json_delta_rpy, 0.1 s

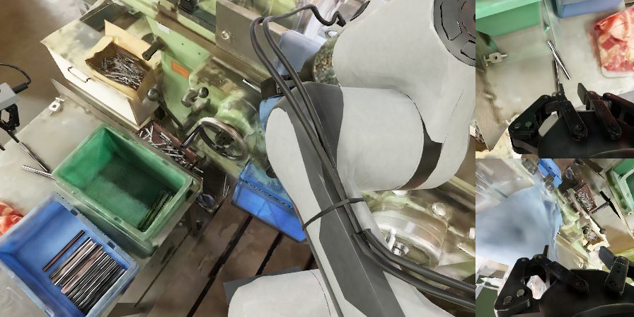R 350 -360 401, 48 2 -88, -1 100 2, 87. L 493 252 118, -21 -8 -98, -51 86 3, 30. Camera 45 -143 848, 39 -18 -90, -21 -97 11

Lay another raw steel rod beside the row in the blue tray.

{"left": {"position": {"x": 1.2, "y": 0.4, "z": -2.7}, "rotation": {"roll": 0.1, "pitch": 0.0, "yaw": 0.7}}}
